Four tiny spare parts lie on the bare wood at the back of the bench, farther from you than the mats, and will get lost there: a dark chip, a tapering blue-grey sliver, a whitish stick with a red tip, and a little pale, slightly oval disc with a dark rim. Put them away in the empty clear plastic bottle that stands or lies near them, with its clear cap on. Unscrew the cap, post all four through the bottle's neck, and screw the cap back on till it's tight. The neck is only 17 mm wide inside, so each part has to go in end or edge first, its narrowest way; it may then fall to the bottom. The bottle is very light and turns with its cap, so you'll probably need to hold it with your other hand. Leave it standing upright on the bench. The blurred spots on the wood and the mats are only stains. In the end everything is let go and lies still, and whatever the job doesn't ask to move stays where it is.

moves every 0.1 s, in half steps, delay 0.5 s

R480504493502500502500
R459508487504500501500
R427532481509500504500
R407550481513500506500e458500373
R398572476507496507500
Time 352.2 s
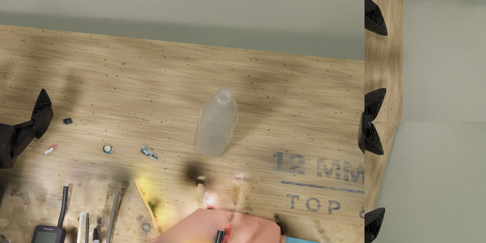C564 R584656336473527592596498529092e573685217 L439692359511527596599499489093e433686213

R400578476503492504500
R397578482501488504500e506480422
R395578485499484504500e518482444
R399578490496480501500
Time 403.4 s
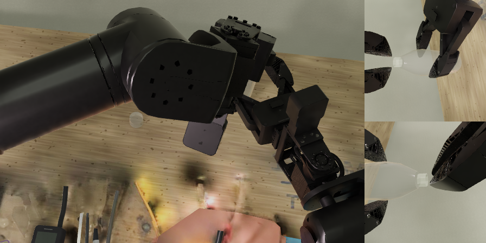C564 R535684370464518591593499537065e584680228 L537659365528568568408500538019e445611283

L464488468492504514505
L427500467486512525500
L398520466478518537500
L381536481477520541500
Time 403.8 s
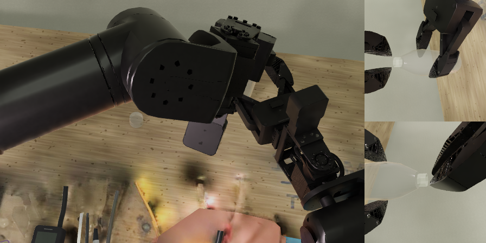C564 R535684370464518591593499537065e584680228 L537659365528568568408500538019e444611283

L384544487475522539500
L384554491474522537500
L389556494474524537500
L391564494472526536500
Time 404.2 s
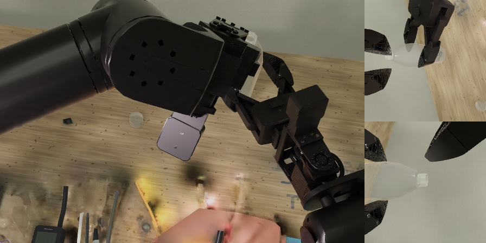C564 R535684370464518591593499537065e584680228 L524662356520580557412489547024e441605282

L397564491469528532500
L392572489467530532500e538488495
L379580492466534535500e536500497
L367590494464536537500
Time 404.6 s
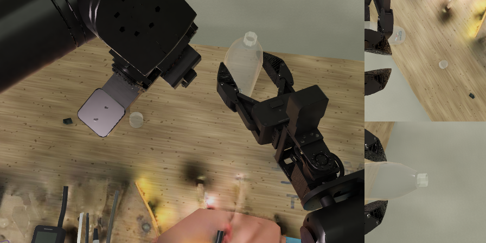C564 R535684370464518591593499537065e584680228 L503671353508592539426479564024e443599282

L362598493460538538500
L386596489463534529500e504592509
L416596483465528521500e501604506
L453572486478514512500
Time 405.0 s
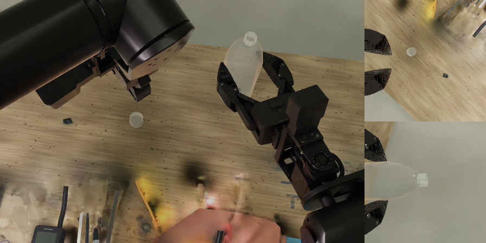C564 R535684370464518591593499537065e584680228 L484685352496598518446482582024e450599281

L482546491489506506500
L501522496494504501500
L506510497
L504502499
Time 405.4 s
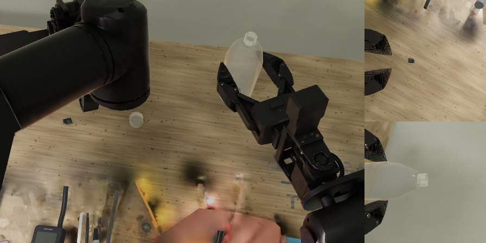C564 R535684370464518591593499537065e584680228 L464700351479598500468493595024e452608282

L504502499
hold
hold
hold
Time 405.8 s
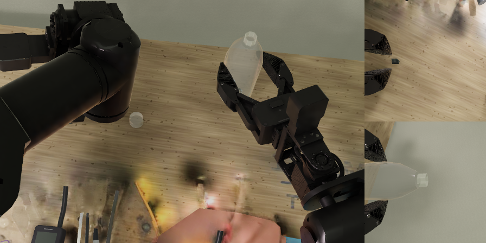C564 R535684370464518591593499537065e584680228 L459708350474596493474500596024e453619282

hold
L500512498
L498522498
L495524497500502500500
L498518498e490508500
L496516499
L498510498
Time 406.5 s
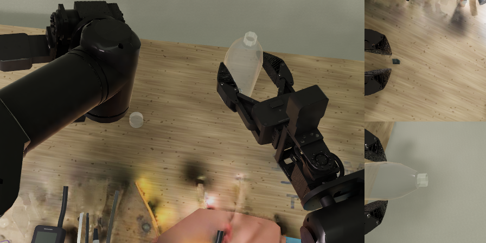C564 R535684370464518591593499537065e584680228 L460708350475596493474500596024e453620282

L496510499500502500500
L496512501
L496516499
L498510500
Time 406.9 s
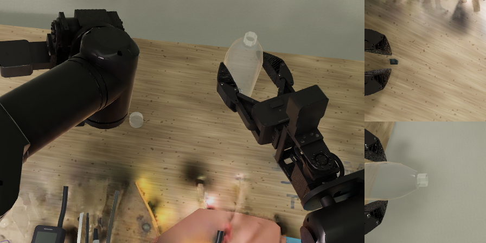C564 R535684370464518591593499537065e584680228 L459712350474596493474500597024e453622282

hold
hold
hold
hold
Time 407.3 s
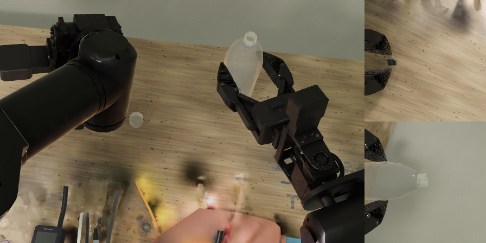C564 R535684370464518591593499537065e584680228 L458715349475596493475500597024e452624281

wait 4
L500504500500502500494
L500504500500502500494
L500504498500502500487
L500504498500500500488
L498504500500500500489
L498504500500500500492
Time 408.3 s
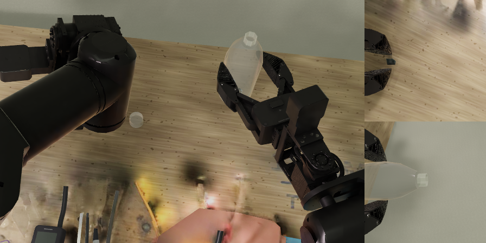C564 R535684370464518591593499537065e584680228 L458715349475596493475500597024e453624281

L500504498500500500492
L500504498500500500495
L500504498500500500495
L499490496500502498504
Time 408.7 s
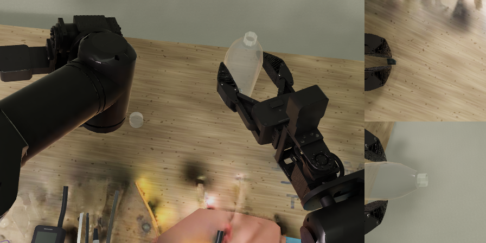C564 R535684370464518591593499537065e584680228 L459715349475596494475500597013e452624281

L499476496
L500452498501502492500
L504438497501504486500
L507430503503504481500
